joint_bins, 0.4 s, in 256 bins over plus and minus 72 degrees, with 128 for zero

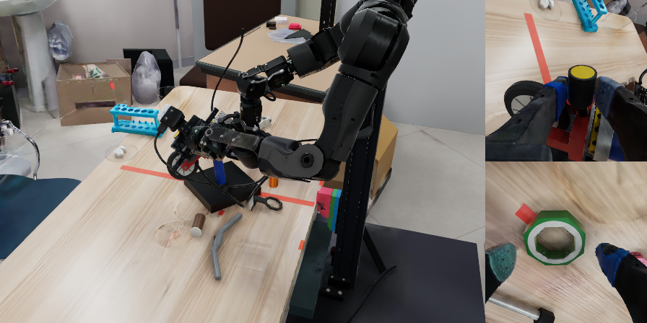R joints 41 21 -62 48 39 21 -63, 306 -138 25, -1 1 -100, 76 -65 -1, 68. L joints -20 -29 26 77 -67 -10 29, 401 86 175, 69 -59 -42, -31 -77 56, 22. Camera -55 1004 776, 27 -79 -55, -95 -32 0

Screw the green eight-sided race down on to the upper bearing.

128 125 127 121 126 129 133 177 128 128 128 128 128 128 128 0
